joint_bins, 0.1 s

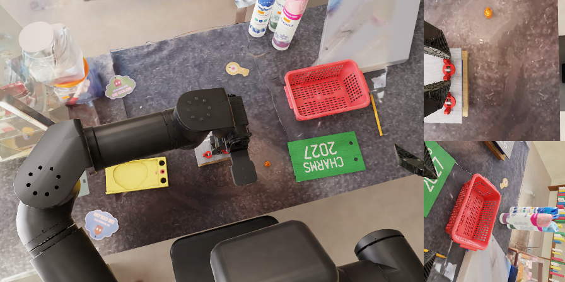R joints 22 -23 -71 -151 5 74 96, 269 -447 194, 77 30 -57, 37 -93 1, 95. L joints -108 20 -107 -107 7 -7 -75, 353 -37 80, -1 1 -100, 2 100 1, 33. Camera 166 54 931, 25 -6 -97, -25 -97 0

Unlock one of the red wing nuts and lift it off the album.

128 128 128 128 128 128 128 255 129 127 128 134 125 112 128 61
